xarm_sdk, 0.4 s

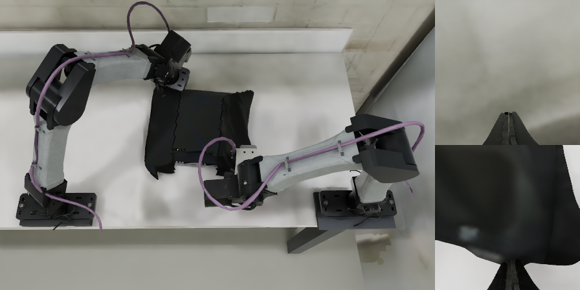R 56 -86 70, 43 1 -90, -1 -100 -2, 0. L 395 96 44, 42 -16 -89, -37 -93 0, 0. Camera -228 -2 942, 41 -2 -91, -2 -100 2
right.set_servo_cartesian([56.3, -86.4, 69.7, -179.0, -25.8, -1.2])
right.set_gripper_position(0)
left.set_servo_cartesian([395.3, 96.4, 44.3, -179.7, -27.1, -21.7])
left.set_gripper_position(0)

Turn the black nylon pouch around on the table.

right.set_servo_cartesian([58.0, -90.7, 44.7, -180.2, -27.3, -0.7])
left.set_servo_cartesian([395.2, 96.3, 25.2, -179.4, -26.7, -21.3])
